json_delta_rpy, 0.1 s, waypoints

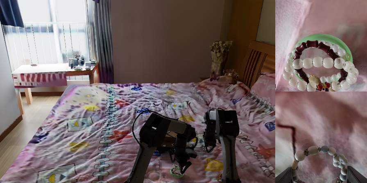R 443 -292 55, 7 -1 -100, -98 20 -7, 56. L 256 -51 79, 0 5 -100, -94 -33 -2, 92. Camera -704 233 897, 93 -6 -36, -6 -100 0

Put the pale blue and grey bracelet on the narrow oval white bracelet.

{"right": {"position": {"x": -9.0, "y": 10.6, "z": 24.8}, "rotation": {"roll": 0.0, "pitch": -0.2, "yaw": 0.4}, "grip": 0.52}, "left": {"position": {"x": 0.6, "y": 10.1, "z": 24.0}, "rotation": {"roll": -0.3, "pitch": -0.2, "yaw": 0.1}}}
